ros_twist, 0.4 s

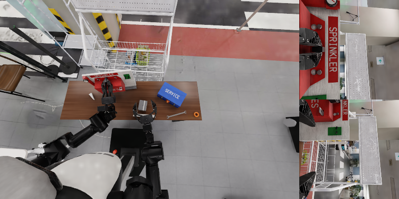R 406 -207 246, 98 20 1, 20 -98 0, 98. L 527 55 255, 96 15 25, 15 -99 0, 12. Camera 240 -253 854, 26 0 -97, 2 -100 0

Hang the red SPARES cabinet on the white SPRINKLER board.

right_twist: {linear: {x: 0.000, y: 0.000, z: 0.000}, angular: {x: 0.00, y: 0.00, z: 0.00}}
right_gripper: {position: 0.098}
left_twist: {linear: {x: -0.001, y: 0.000, z: 0.002}, angular: {x: 0.00, y: 0.00, z: 0.00}}
left_gripper: {position: 0.029}
